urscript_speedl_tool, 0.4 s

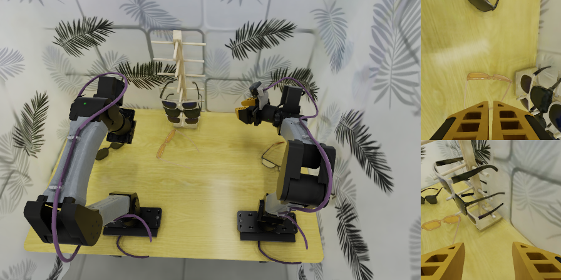R 106 675 544, -80 30 51, 58 18 80, 39. L -262 656 430, -1 93 37, 14 -37 92, 0. Camera 871, 0 86 52, 100 0 0

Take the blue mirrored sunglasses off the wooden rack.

speedl(in_tool([-0.027, -0.009, 0.116, 0.49, 0.28, -0.27]), a=5) # right
rq_move(178) # right
speedl(in_tool([-0.001, 0.001, -0.001, -0.01, -0.01, 0.01]), a=5) # left
rq_move(255) # left
